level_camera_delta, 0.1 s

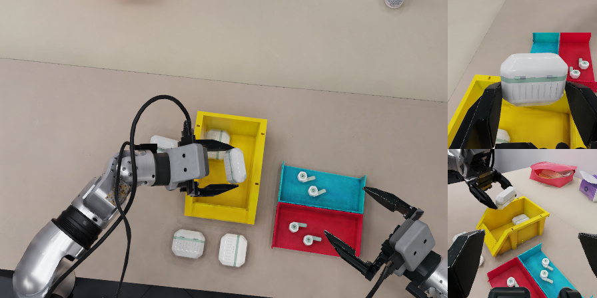R 180 803 148, -72 21 66, 67 -1 74, 81. L 11 868 232, 93 34 13, 8 14 -99, 53. Camera 1005, 0 96 29, 100 0 0

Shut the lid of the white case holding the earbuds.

R504502500499502501501 L499523502496502524493
